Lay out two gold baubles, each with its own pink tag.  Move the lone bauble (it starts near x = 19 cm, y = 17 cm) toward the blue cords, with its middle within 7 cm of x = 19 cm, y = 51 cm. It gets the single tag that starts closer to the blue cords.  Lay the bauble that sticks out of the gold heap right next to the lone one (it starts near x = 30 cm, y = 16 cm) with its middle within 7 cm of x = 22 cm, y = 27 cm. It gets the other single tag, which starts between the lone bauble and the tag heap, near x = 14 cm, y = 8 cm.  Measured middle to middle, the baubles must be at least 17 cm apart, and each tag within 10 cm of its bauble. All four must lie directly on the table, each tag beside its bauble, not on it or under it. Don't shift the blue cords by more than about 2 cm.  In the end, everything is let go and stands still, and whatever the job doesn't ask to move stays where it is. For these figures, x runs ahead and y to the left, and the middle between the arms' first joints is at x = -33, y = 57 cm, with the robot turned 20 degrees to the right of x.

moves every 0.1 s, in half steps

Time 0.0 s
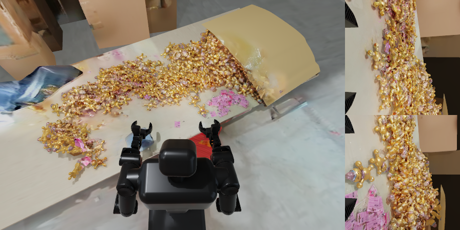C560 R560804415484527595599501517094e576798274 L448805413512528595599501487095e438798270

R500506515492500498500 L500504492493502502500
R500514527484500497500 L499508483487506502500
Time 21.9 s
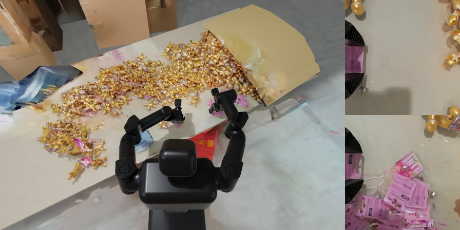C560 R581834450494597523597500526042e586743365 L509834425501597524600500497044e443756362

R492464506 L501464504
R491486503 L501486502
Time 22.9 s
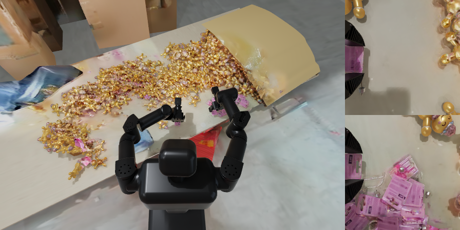C560 R581831450493597523596501526042e587741365 L509831425501597525600500497044e442755363

hold
R484500497502496501490 L492500506500508500490
R470498495 L483500514500516500490
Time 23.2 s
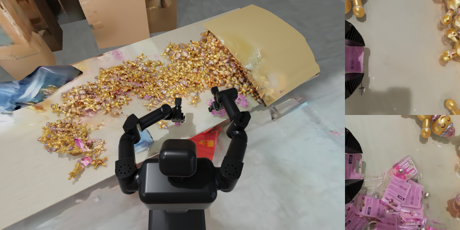C560 R579831450493597524596500527042e588742365 L509831425503597524600499492044e442754363

R449500489499492502490 L469498528501522502490
R439500488499490502490 L463498533501528502490
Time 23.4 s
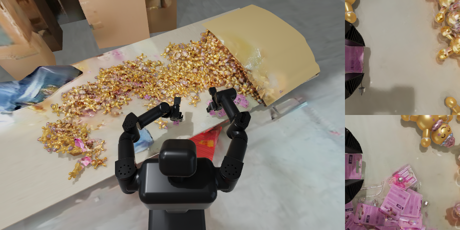C560 R574831449493597524595500530042e588742365 L506831428505597524598499483044e442752364

R431500486499490502490 L458496535501532502490
R432498484499490502490 L458496535501532502490
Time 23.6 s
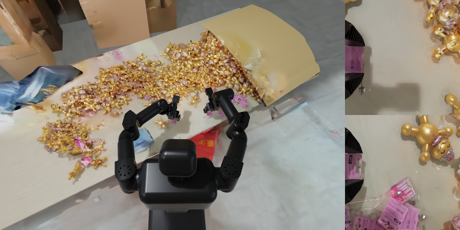C560 R568831448492597524594500533042e588743365 L502831431509597523596499470044e442748365

R430498483499490502490 L458496535501532502490
R431500486500490500490 L461496534501534502490
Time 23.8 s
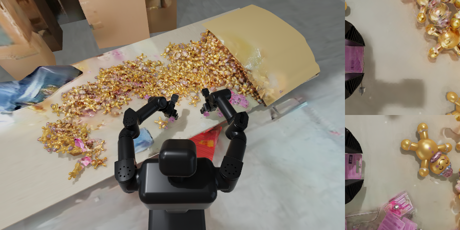C560 R561831447491597523593500536042e587744365 L499831434512597522591498459044e444744367

R429500485500490500490 L459494534501534504490
R434498484499490502490 L461496532501530504490
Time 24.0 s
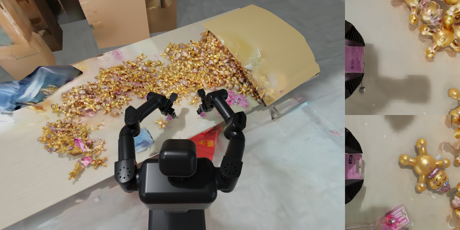C560 R555831445490597523592500539042e585745365 L495831437514597521585499448044e445740367

R457498489499494502490 L472496523501518502490
R469508493499496502490 L476506518501514502490
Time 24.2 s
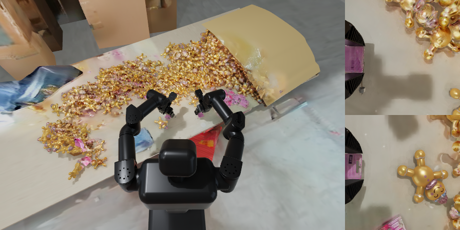C560 R551831444489597523591500541042e584746365 L493831439515597520582499442044e446738368

R471516493499496502490 L478514516499518502490
R471516493500496500490 L476514516501516504490
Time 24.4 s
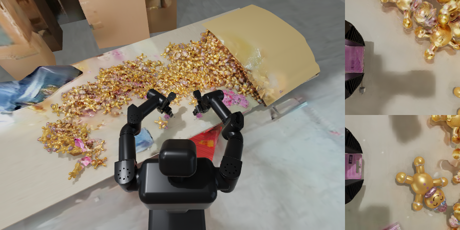C560 R548832444489597523591501542042e583746365 L491833441516597518578499437044e447738368

R483512495 L483508514501510502490
R489514497 L489510509
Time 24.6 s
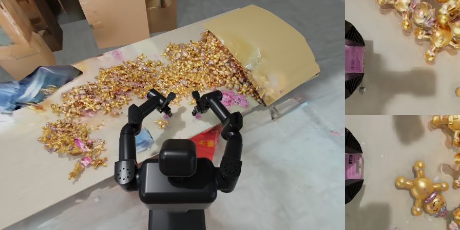C560 R546833443489597523591500542042e582747365 L490834442516597518576499435044e448738368

R495516496e498496501 L494514507
R499516498e499494502 L498516501499502502490
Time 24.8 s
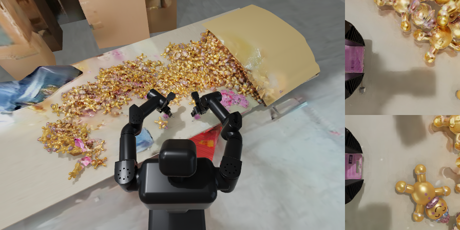C560 R545835443488597522591501542042e582747365 L489835442516597518576500435044e449739368

R508514502 L496516499
R501512502500498500490 L496516501e503516497
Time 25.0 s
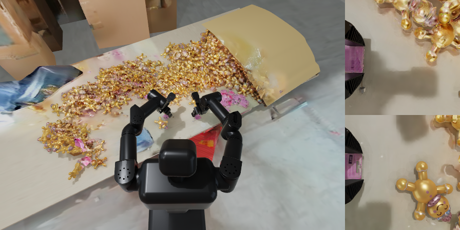C560 R546837443489597522590501543042e581747366 L489836443516597518575500434044e450740368

R498514499 L495516503500502500490e501518496
R500508500 L505510497
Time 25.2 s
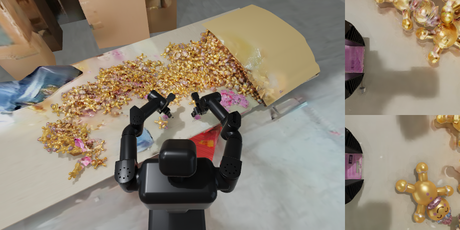C560 R545838443488597522590501543042e581747366 L489838442516597518575500433044e450741367

R501504498
hold
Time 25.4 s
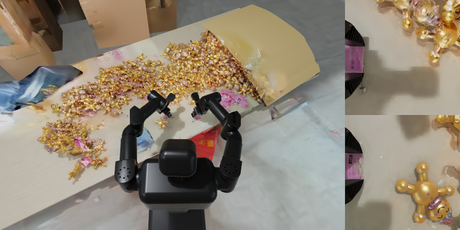C560 R546838443488597522590501543042e581747366 L489838442516597518575500433044e450742367

hold
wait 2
R498500499500500500515 L500500500500500500514
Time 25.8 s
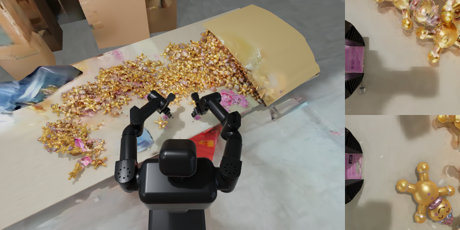C560 R546838443489597522590501543043e581747366 L489838442516597518575500433045e450742367

R498500499500500500515 L500498500500500500512
R498496499500500500512 L500496500500500500510
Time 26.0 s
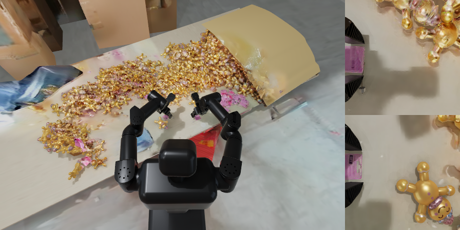C560 R546838443489597522590500543053e581747366 L489838442516597518575500433053e450742367

R498494499500500500505 L500496500
R498480499 L498480499
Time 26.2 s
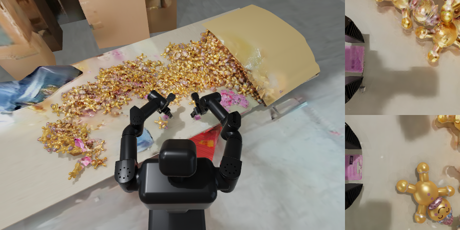C560 R546837443489597522590500543056e581747366 L489837442516597518575499433055e450741367

R500466500 L498466499
R498448514506506502500 L497446503
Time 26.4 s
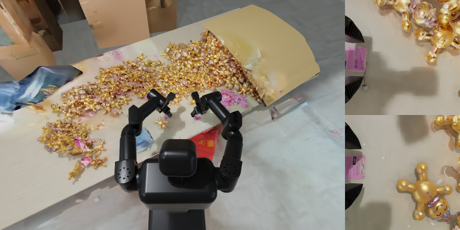C560 R546834443489597523591500542056e582746366 L489834442516597517575499433055e448739368

R495442524512514502500 L496436499
R492458533518522503500 L480442490505498497500
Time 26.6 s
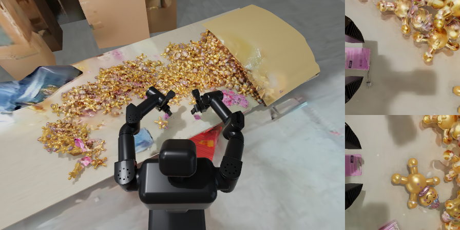C560 R546828446491595529593498536056e584746365 L488828442517597518575500434055e444736368

R489480536522526504500 L465454477507498496500
R492494535522528504505 L450472464506496495500
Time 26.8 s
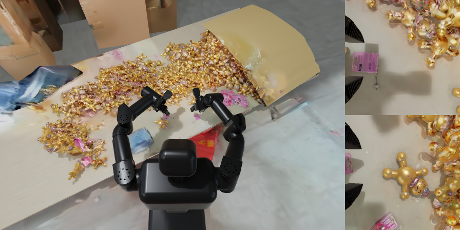C560 R545826451494592538597496526056e586750363 L483824439517596521576501435055e433735366

R489496536522528504505 L454482459506498493500e395522467
R489498538522528504506 L451490456506498493500e399530459
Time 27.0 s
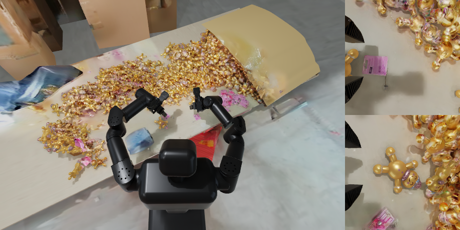C560 R545825455498589546599495515060e587753362 L478822435519595524577501436055e423737363

R489498536522528504500 L453494455507496492500
R489498536522528504500 L452492457509496492500
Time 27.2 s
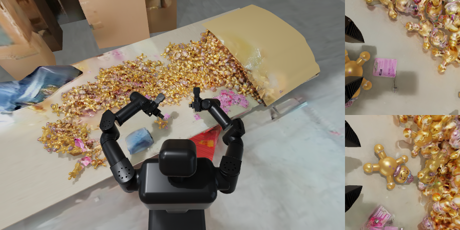C560 R544825459502585553600496503062e586757360 L472821431521594527578501438055e413739358

R489498536522528502500 L451492456508496494500
R489498538522528502500 L451492456506498493500
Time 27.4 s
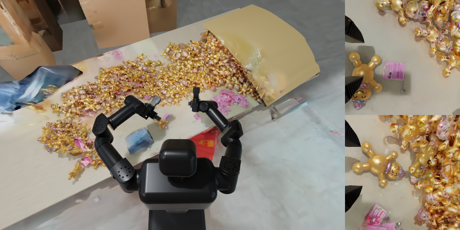C560 R544824464507580560600496492063e584760360 L467820427523593530579501439055e405740352

R487498536520526504500 L452490458506498493500
R496502520512516502500 L471494472
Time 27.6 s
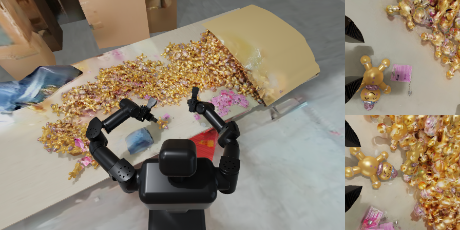C560 R542824467512576564599498484063e580762359 L462819424524592532580500440055e399740347

R499502516510514501506 L476496476503498497500
R500500521512516502506 L475494474506498495500
